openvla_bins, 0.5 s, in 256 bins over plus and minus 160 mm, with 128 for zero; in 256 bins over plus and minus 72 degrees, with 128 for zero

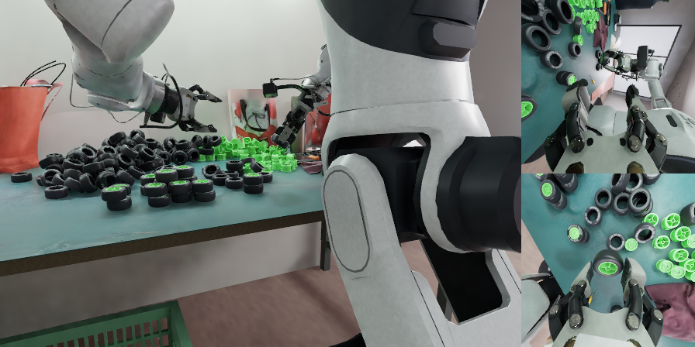R 58 -93 965, -56 82 11, 6 -9 99, 52. L -113 -141 846, 72 15 68, 22 -98 -2, 61. Camera 248, 0 -97 -23

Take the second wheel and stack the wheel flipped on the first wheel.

128 105 113 126 95 176 75 171 129 148 135 142 121 131
